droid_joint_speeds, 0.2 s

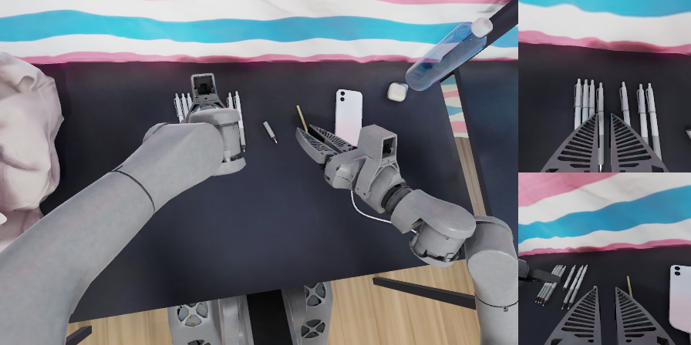R joints -62 -31 -9 -119 78 -59 -35, 467 -108 91, 71 36 -61, 22 -93 -29, 26. L joints -25 23 123 -72 -151 21 45, 533 111 25, 41 3 -91, 5 -100 -1, 17. Base. Camera 259 126 779, 18 -17 -97, -13 -98 14

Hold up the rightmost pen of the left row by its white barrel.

[0.00, 0.00, 0.00, 0.00, 0.00, 0.00, 0.00, 0.77, 0.01, -0.10, -0.01, 0.09, -0.03, 0.00, 0.02, 0.85, 0.000, 0.000, 0.00]
